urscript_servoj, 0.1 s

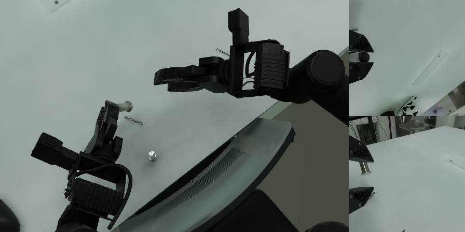R joints 1 -32 6 -110 -124 30 -45, 471 -128 150, 56 57 -60, -38 -46 -80, 45. L joints -4 2 -8 -109 73 51 37, 503 10 136, 67 -48 -57, 9 -71 70, 19. Camera 223 40 1002, 20 -15 -97, -61 -79 0
servoj([0.0119, -0.5573, 0.1107, -1.9207, -2.1634, 0.5293, -0.7775]) # right
rq_move(149) # right
servoj([-0.0678, 0.0357, -0.1415, -1.9024, 1.2806, 0.8916, 0.6541]) # left
rq_move(209) # left

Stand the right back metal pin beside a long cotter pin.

servoj([0.0829, -0.5057, 0.0761, -1.9483, -2.1639, 0.4814, -0.7114]) # right
rq_move(147) # right
servoj([-0.0484, 0.0070, -0.1408, -1.8630, 1.3781, 0.8078, 0.6535]) # left
rq_move(255) # left
